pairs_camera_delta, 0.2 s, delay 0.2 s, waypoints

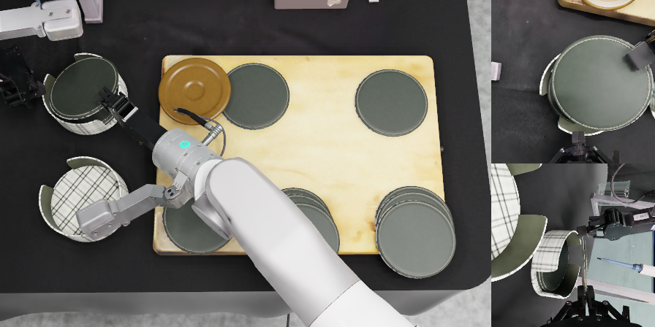R -190 -85 859, -70 -49 52, -27 -49 -83, 4. L -301 -107 905, 27 22 94, 24 93 -29, 0. Camera 873, -2 -29 -96

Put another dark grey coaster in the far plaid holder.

R: position x=-4 y=+0 z=+6 rotation rx=+0.0 ry=-0.1 rz=+0.0 grip=-4 | L: position x=-2 y=+3 z=+3 rotation rx=+0.2 ry=+0.2 rz=-0.5
